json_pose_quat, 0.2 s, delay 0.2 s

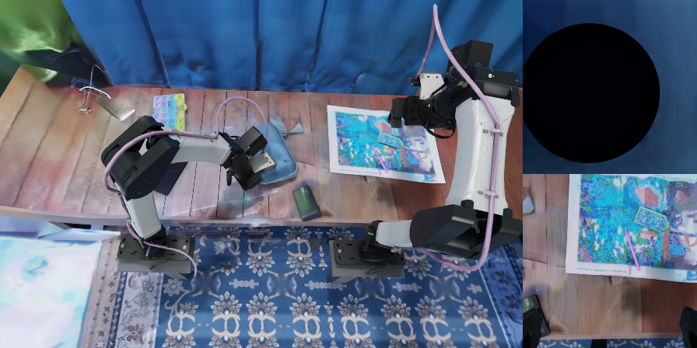R 269 -357 310, 45 -1 -89, -2 -100 0, 90. L 221 35 31, 7 -29 -95, -85 -51 10, 0. Camera -189 20 854, 47 -1 -88, 2 -100 2
{"right": {"position": [0.269, -0.357, 0.310], "rotation": [0.002, 0.973, -0.008, 0.232], "gripper": 0.090}, "left": {"position": [0.221, 0.035, 0.031], "rotation": [0.113, 0.864, -0.480, 0.101], "gripper": 0.000}}

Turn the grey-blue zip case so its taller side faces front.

{"left": {"position": [0.242, -0.012, 0.040], "rotation": [0.078, 0.879, -0.447, 0.144]}}
